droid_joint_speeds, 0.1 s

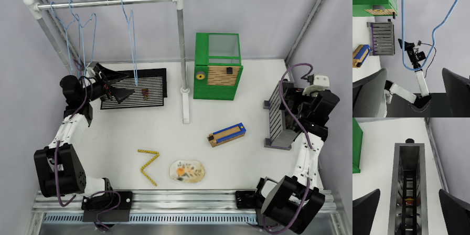R joints -31 61 46 -7 -20 -8, 331 -439 232, 92 -15 -36, -16 -99 0, 88. L joints 10 80 51 30 67 -90, 353 194 322, 54 -84 0, 0 0 100, 88. Camera -174 -13 980, 50 4 -87, 0 -100 -4

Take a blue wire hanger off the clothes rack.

[0.00, 0.00, 0.00, 0.00, 0.00, 0.00, 0.00, -0.22, 0.15, 0.22, -0.21, -0.27, 0.12, 0.00]
